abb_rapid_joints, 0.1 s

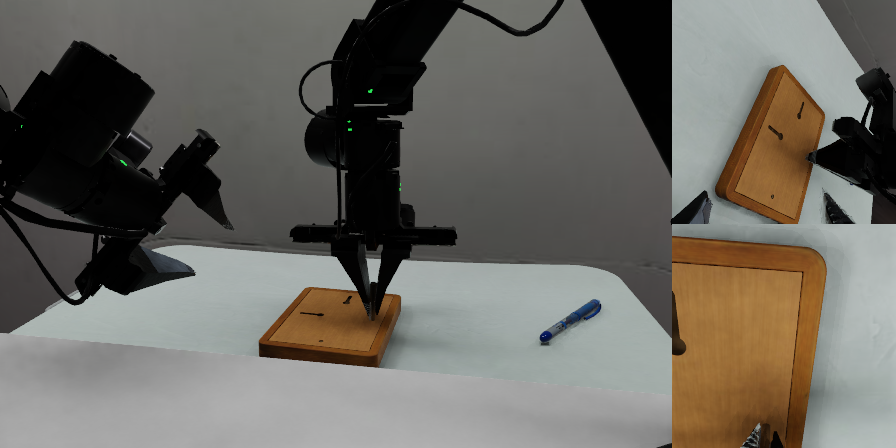R joints 43 124 83 -49 2 42, 293 -49 41, -1 -2 -100, -1 -100 2, 6. L joints -59 66 9 24 -29 -80, 212 104 120, 74 -37 -56, 25 -62 74, 55. Camera -310 -108 279, 96 16 -24, 16 -99 0
T_ROB_R: MoveAbsJ [42.6,123.8,82.9,-49.0,1.7,41.8], vmax, fine, tool0;
T_ROB_R: g_MoveTo 5.9;
T_ROB_L: MoveAbsJ [-59.2,66.2,9.0,24.5,-29.4,-79.5], vmax, fine, tool0;
T_ROB_L: g_MoveTo 55.2;

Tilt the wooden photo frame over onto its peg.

T_ROB_R: MoveAbsJ [42.8,123.5,83.3,-49.2,1.2,20.7], vmax, fine, tool0;
T_ROB_R: g_MoveTo 0.0;
T_ROB_L: MoveAbsJ [-58.2,71.7,9.5,30.9,-23.0,-87.7], vmax, fine, tool0;
T_ROB_L: g_MoveTo 53.6;
